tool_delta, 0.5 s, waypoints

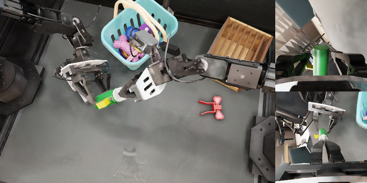R -43 499 147, -79 61 -8, 45 66 61, 9. L -109 550 145, 36 28 -89, 51 74 44, 59. Camera 700, -1 96 29, 100 1 0

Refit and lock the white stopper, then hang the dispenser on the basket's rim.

R515478481500501499491 L501499455500500500501
